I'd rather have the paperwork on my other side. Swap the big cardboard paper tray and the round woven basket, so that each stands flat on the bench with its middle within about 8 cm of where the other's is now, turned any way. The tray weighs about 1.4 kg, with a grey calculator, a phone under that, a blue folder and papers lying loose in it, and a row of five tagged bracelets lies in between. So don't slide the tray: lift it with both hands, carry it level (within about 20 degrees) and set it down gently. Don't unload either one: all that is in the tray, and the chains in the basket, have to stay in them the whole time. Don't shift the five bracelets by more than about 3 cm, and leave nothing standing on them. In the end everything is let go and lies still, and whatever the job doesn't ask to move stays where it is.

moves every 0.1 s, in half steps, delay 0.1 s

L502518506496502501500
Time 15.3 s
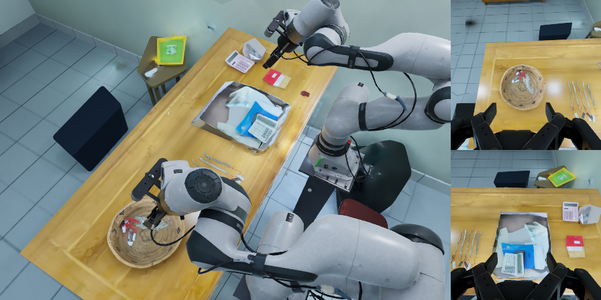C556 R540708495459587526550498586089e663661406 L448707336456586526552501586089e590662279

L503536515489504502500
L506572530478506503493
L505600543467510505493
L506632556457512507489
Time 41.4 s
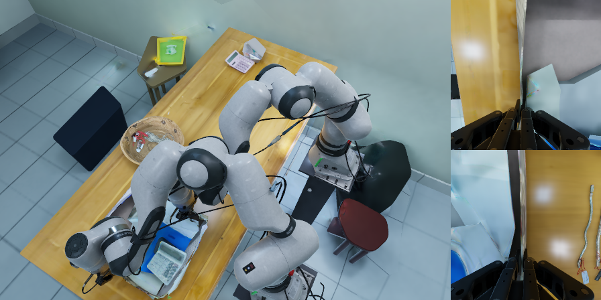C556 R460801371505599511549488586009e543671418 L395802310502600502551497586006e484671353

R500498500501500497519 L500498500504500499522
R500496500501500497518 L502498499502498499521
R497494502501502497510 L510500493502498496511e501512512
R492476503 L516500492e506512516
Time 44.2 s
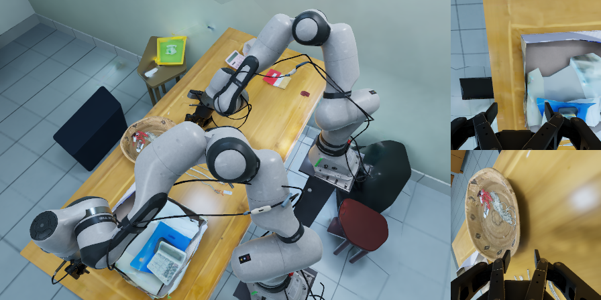C556 R454788468447581476574558534048e571661484 L391758311499600503554498584089e499656351

R460478534492508517500 L531506489499490491500
R466474521497506514500 L530512487499490491500
R470474520498504511500 L530514487499492491500
R475474524499504510500 L530514487499492491500
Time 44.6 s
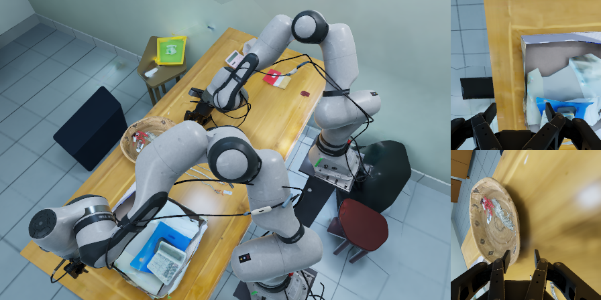C556 R452788468444579474572562531048e572665490 L391758311499600503553498585089e500656350

R477476527499504510500 L530514487499492491500
R481482525500504507500 L527514489500492493500
R490490517 L518512495502496496500
R496496508 L512508499
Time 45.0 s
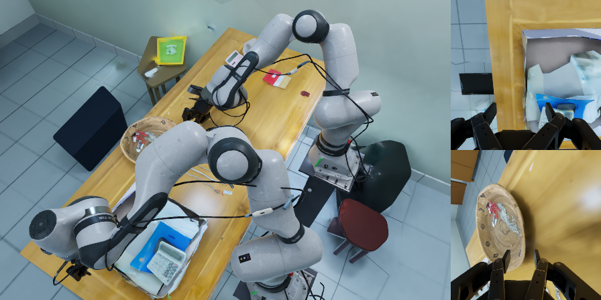C556 R449785472441577475571564530048e573666491 L394759309502600502550497586089e500655350

R497500499 L504504502
hold
L494502502
L494502499
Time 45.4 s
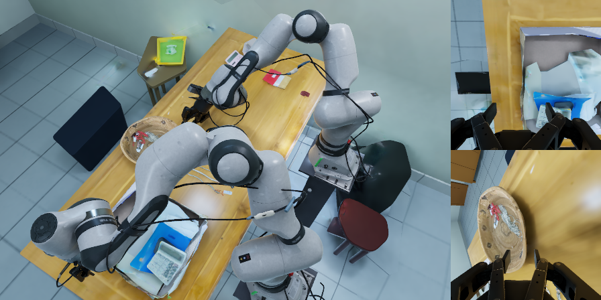C556 R449785472440576475570565529048e573667491 L396759310503600504550495586089e501654348

L493502497
L492500496
L494500494
L494500494
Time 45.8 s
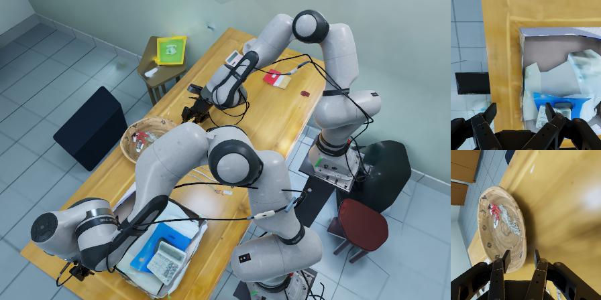C556 R449785472440576475570565529048e573667491 L395759310503600504550495586089e501654348

L497502495
L498502497
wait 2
R491516494
R479534490500498500500
